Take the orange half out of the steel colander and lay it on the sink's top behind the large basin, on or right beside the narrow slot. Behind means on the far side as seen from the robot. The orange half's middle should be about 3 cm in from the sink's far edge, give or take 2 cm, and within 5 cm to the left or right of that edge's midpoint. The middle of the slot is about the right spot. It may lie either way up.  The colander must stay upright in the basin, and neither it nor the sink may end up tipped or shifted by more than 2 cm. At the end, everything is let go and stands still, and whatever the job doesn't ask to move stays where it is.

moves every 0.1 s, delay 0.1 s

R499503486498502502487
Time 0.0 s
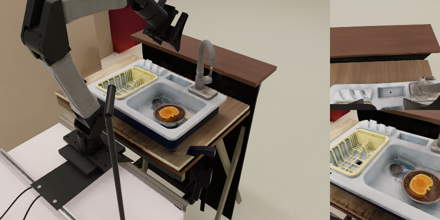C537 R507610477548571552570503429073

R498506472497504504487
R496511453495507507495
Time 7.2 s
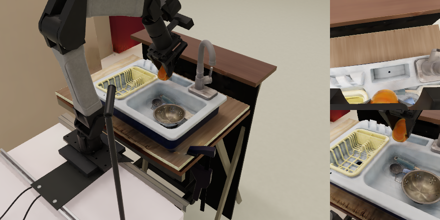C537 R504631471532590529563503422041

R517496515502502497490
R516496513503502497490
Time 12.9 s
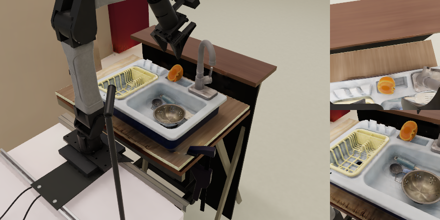C537 R508618478535588531562503421066

done
